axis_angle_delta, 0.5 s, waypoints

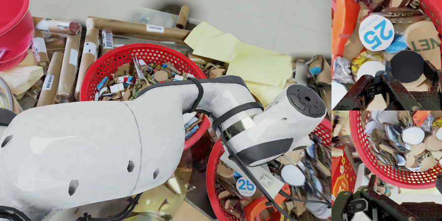R 351 -363 407, 51 1 -86, 1 100 2, 88. L 414 -149 221, -1 0 -100, 34 94 0, 52. Camera 157 5 876, 46 17 -87, 33 -94 0

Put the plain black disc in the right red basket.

left position: 0.0 0.0 -1.2; rotation: -0.65 -0.76 -0.06 0.2; gripper: 4.2
